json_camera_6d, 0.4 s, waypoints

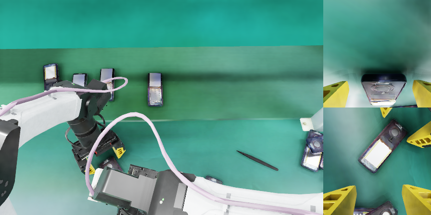R -68 188 638, -33 16 93, 23 -94 24, 50. L -153 147 758, 22 72 65, 82 -50 27, 68. Camera 763, 0 -45 -89
{"right": {"position": [-0.068, 0.188, 0.638], "rotation": [-0.915, -0.295, -0.275, 0.231, -0.942, 0.242], "gripper": 0.050}, "left": {"position": [-0.153, 0.147, 0.758], "rotation": [-0.520, -0.478, 0.708, 0.824, -0.497, 0.271], "gripper": 0.068}}

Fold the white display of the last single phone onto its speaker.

{"right": {"position": [-0.068, 0.188, 0.638], "rotation": [-0.915, -0.295, -0.275, 0.230, -0.942, 0.244], "gripper": 0.050}, "left": {"position": [-0.152, 0.146, 0.765], "rotation": [-0.510, -0.478, 0.715, 0.829, -0.495, 0.261], "gripper": 0.069}}
